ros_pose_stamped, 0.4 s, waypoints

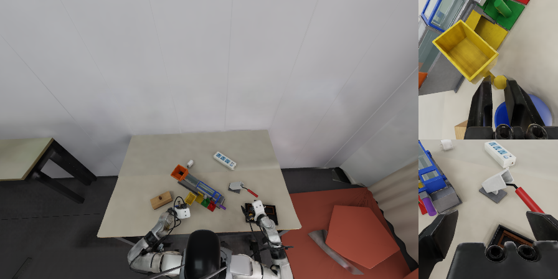R 290 -222 132, 79 38 -47, 43 -90 -1, 80. L 289 143 76, 63 -39 -67, -77 -15 -62, 13. Camera -47 -39 1093, 65 4 -76, 3 -100 -3
right_pose: {position: {x: 0.2896, y: -0.2223, z: 0.1322}, orientation: {x: -0.837, y: -0.188, z: -0.500, w: 0.116}}
right_gripper: {position: 0.0804}
left_pose: {position: {x: 0.2893, y: 0.1430, z: 0.0763}, orientation: {x: -0.648, y: 0.645, z: -0.394, w: 0.089}}
left_gripper: {position: 0.0130}

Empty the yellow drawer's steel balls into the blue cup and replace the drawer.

right_pose: {position: {x: 0.2895, y: -0.2224, z: 0.1320}, orientation: {x: -0.837, y: -0.188, z: -0.500, w: 0.116}}
left_pose: {position: {x: 0.2909, y: 0.1212, z: 0.0574}, orientation: {x: -0.731, y: 0.585, z: -0.347, w: -0.058}}
left_gripper: {position: 0.0000}
